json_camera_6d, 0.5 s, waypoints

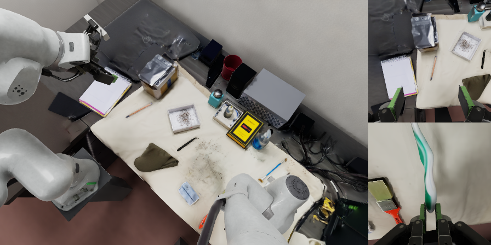R 249 352 857, -14 53 84, 69 66 -31, 17. L -247 -167 697, 30 -1 95, 72 66 -22, 87. Camera 987, 0 -33 -94
{"right": {"position": [0.249, 0.352, 0.857], "rotation": [0.714, -0.531, 0.456, 0.686, 0.660, -0.306], "gripper": 0.017}, "left": {"position": [-0.247, -0.167, 0.697], "rotation": [0.629, -0.750, -0.205, 0.716, 0.661, -0.223], "gripper": 0.087}}

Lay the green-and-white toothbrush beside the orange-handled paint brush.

{"right": {"position": [0.163, 0.405, 0.837], "rotation": [0.690, -0.577, 0.437, 0.707, 0.668, -0.234], "gripper": 0.000}, "left": {"position": [-0.247, -0.167, 0.697], "rotation": [0.629, -0.750, -0.205, 0.716, 0.661, -0.223], "gripper": 0.087}}
